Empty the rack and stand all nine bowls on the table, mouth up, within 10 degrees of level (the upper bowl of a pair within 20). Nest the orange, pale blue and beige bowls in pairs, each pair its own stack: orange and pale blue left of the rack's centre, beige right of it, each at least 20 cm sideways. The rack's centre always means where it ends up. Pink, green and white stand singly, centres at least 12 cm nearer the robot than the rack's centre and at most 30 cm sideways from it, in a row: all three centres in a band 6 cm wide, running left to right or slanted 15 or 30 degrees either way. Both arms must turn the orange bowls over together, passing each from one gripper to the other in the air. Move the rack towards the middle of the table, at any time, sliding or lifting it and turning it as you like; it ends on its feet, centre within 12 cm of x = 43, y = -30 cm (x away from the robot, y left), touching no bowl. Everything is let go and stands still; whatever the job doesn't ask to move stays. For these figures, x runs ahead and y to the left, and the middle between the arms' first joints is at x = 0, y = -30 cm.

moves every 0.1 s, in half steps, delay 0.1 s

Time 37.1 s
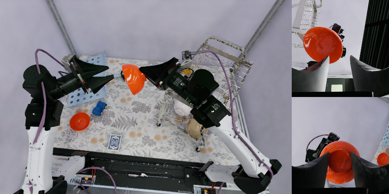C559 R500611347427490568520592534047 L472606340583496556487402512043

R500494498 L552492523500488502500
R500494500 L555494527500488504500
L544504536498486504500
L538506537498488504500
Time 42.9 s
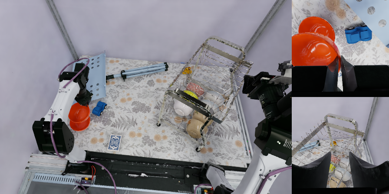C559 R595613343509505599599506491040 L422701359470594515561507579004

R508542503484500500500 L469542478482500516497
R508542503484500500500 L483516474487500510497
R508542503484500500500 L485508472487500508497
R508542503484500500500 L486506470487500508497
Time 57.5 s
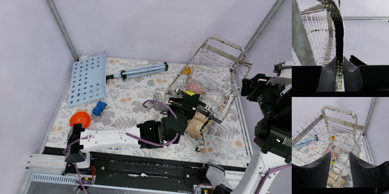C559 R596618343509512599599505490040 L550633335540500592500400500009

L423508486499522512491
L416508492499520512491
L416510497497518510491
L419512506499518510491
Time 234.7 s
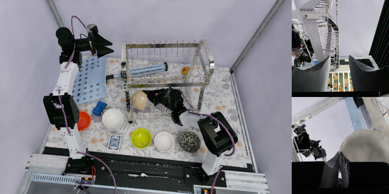C559 R502692379430514570483592465004 L466632398599497517497400500037

R501470490513498508497
R501472490513498508497
R501472490511498507497
R501474490511500507497
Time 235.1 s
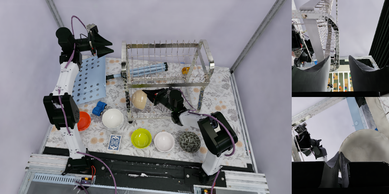C559 R501691379429512570483592466004 L466632398599497517497400500037

R501476490511500505497
R501476490511500505497
R501476490511500505497
R501476490511500505497
R501476490511500505497
R503476492509500505497
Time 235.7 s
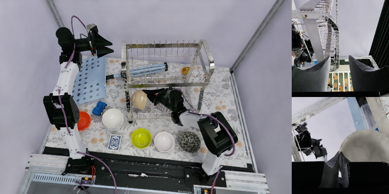C559 R501691379429512570482593466004 L466632398599497517497400500037

R503478494509500505497
R502478496507500505497
R500480496506500503497
R500484496
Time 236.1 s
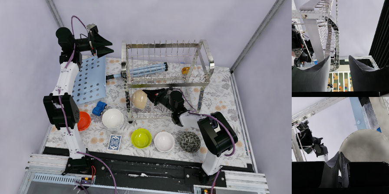C559 R502690378429509570481593469004 L466632398599497517497400500037

R500486496
R502486498
R502486498
R502486498
R500486496
R500486496
R500486496
R502486498
R502486498
R502488498
R518512482498510484497
R536538468494520467497
R569538448493530447497
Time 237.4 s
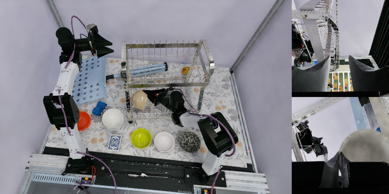C559 R503691377430511571483593469004 L466632398599497517497400500037

R588528441492536433497
R606492443497536427497
R617470448500536421497
R634486446492534416497
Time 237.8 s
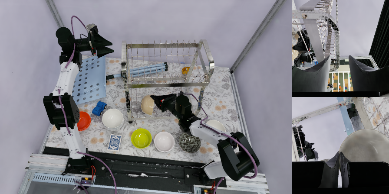C559 R514686367446524580502596472004 L466632398599497517497400500037

R644514442481534411497
R647528438473530410497
R647532434471526410497
R652534432469522409497
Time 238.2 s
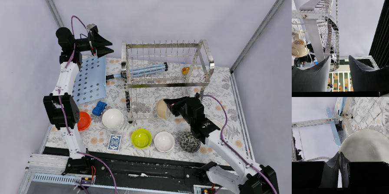C559 R531681357468540586530590469004 L466632398599497517497400500037

R652532430469520409497
R653530435467518411497
R653528439465516411497
R653530453463516411497
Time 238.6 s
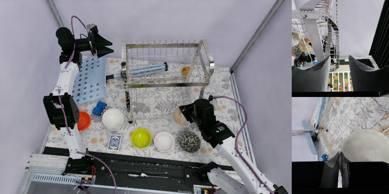C559 R550683349493555583556571458004 L466632398599497517497400500037

R652534463459516410497
R650536475459516412497
R651536485456518414497
R647552498460518420497
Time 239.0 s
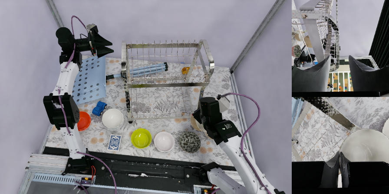C559 R569687345520564574573541445004 L466632398599497517497400500037

R642560508461520425497
R622570511466516435497
R604582507469514444497
R573580497473510458497
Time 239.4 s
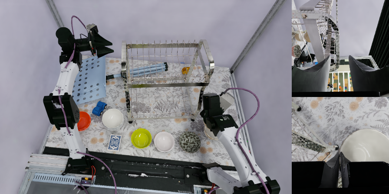C559 R586695348544565562575512435004 L466632398599497517497400500037

R553566493480508469497
R533534492484506480497
R522514489488506486497
R522506487487506488497
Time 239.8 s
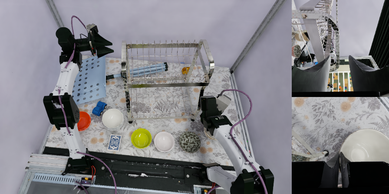C559 R590704349549564559575502434004 L466632398599497517497400500037

R522506485487506488497
R522506485487506488497
R522506485487506488497
R522506485487506488497
R522506485487506488497
R520506484487506488497
R518504486487506488497
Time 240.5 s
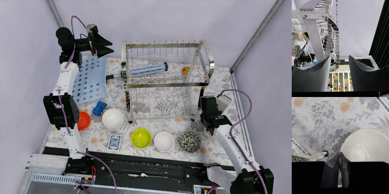C559 R591704348551564558575501434004 L466632398599497517497400500037

R513500490491504491497
R509496495495502493497
R506492497
R504492499
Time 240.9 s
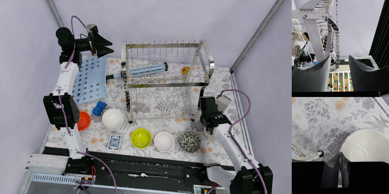C559 R592705347553565554574496432004 L466632398599497517497400500037

R504492499
R504492499
R504492499
R504492499
R504492499
R502494500
hold
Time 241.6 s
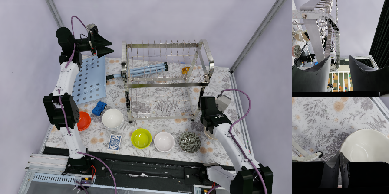C559 R593705347554564554573495432004 L466632398599497517497400500037

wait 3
R499524506502500500497
R497550512506500501497
R497568510
R498582500
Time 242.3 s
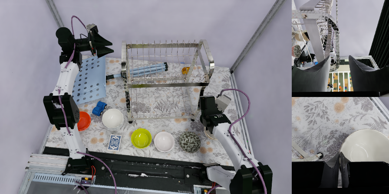C559 R593707348555564554573495432004 L466632398599497517497400500037

R499572494500500502497
R499556496
R498530500502500502497
R498516498
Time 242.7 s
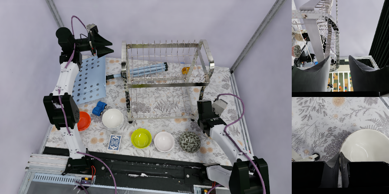C559 R593715347555564553573494432004 L466632398599497517497400500037

R499510496
R499510496
R499510496
R499510496
R499510496
R497510496
R499510496
R499510496
R499510496
R499510496
R499510496
R497508496
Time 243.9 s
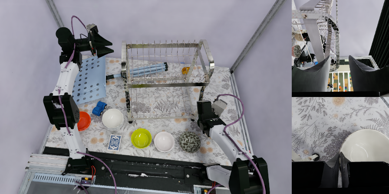C559 R593716347555564553573494432004 L466632398599497517497400500037

R498504498
hold
hold
hold
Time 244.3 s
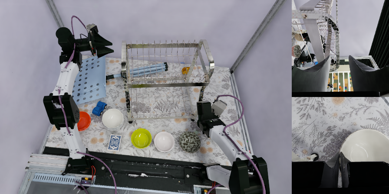C559 R593717347555564553573494432004 L466632398599497517497400500037

hold
R496500500500498502525
R498500500500498502525
R498502500500498502521
R498506498
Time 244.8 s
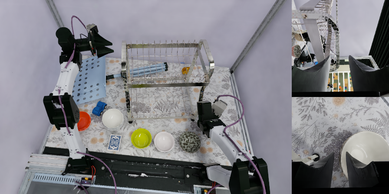C559 R593716347555563555573495432028 L466632398599497517497400500037

R497508496
R497510494
R497510494494498501500
R498484486490500501500
R499456476486500500500
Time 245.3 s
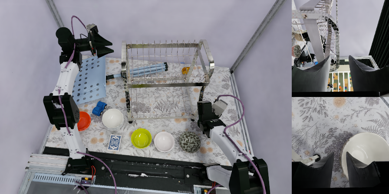C559 R593716347555563555573496432028 L466632398599497517497400500037

R497422473488502499500
R493394477494502499500
R489392474494502499500
R488402468492504499500
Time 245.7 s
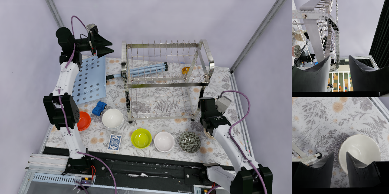C559 R593704346555563555573496431028 L466632398599497517497400500037

R483424472490502499500
R485440476492502499500
R490474483492500501500
R493498489490500501500
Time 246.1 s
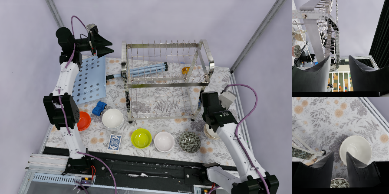C559 R591691345555562556573497431028 L466632398599497517497400500037

R495508493492498501500
R495506495494500501500
R495506495494500501500
R495506495494498501500
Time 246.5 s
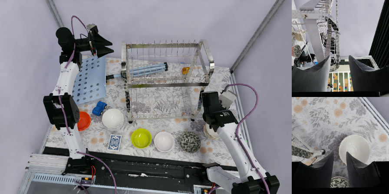C559 R591690345555562555573496432028 L466632398599497517497400500037

R495506495494500501500
R495506495494500501500
R495506495494498501500
R495506495494500501500
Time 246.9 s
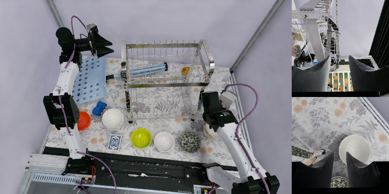C559 R591690345555562555573496432028 L466632398599497517497400500037

R495506495494498501500
R493506495494498501500
R495506495494498501500
R495506495494498501500
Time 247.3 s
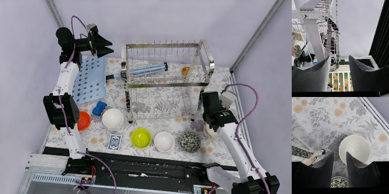C559 R591690345555562555573496432028 L466632398599497517497400500037

R495506495494500501500
R492506497494498501500
R492506497494498501500
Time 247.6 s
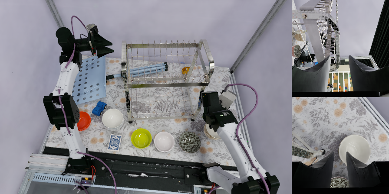C559 R591690345555562555573496432028 L466632398599497517497400500037

R495506495494498501500
R495506495494500501500
R495506495494500501500
R495506495494498501500
R495506495494500501500
R495506495494498501500
R493506495494498501500
R495506495494500501500
done
